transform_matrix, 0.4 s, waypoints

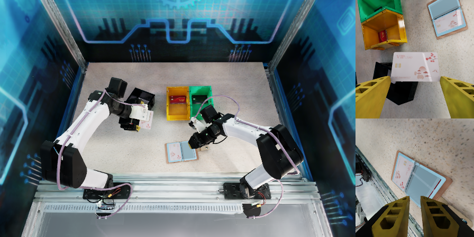R 197 -71 56, -11 57 -81, 48 -69 -55, 17. L 283 167 164, 21 -44 -87, -95 14 -30, 84. Camera -172 2 942, 50 0 -87, 0 -100 1
right matrix: 0.872 0.477 -0.106 0.197 0.446 -0.687 0.574 -0.071 0.201 -0.548 -0.812 0.056; gripper: 0.017
left matrix: -0.252 -0.945 0.208 0.283 -0.886 0.138 -0.443 0.167 0.390 -0.296 -0.872 0.164; gripper: 0.084

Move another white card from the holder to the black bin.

right matrix: 0.702 0.707 -0.088 0.196 0.616 -0.540 0.574 -0.059 0.358 -0.457 -0.814 0.068; gripper: 0.036
left matrix: -0.413 -0.881 0.232 0.331 -0.883 0.323 -0.341 0.223 0.226 -0.345 -0.911 0.170; gripper: 0.079
